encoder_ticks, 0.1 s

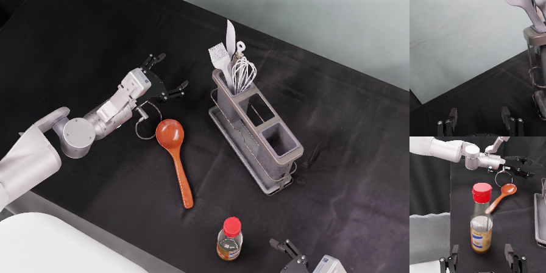R joints -4 63 -29 -104 37 -11 48, 298 -118 97, 15 94 -31, 99 -15 0, 71. L joints -10 35 26 -80 -15 -7 1, 579 237 77, 95 -28 -14, -31 -89 -33, 71. Camera 69 -120 1003, 39 21 -89, 47 -88 0
2008,2768,1714,860,2466,1925,2592,71,1930,2442,2346,1139,1881,1973,2059,71

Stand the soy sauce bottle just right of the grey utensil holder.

2030,2733,1696,862,2441,1949,2585,71,1930,2442,2346,1139,1881,1973,2059,71
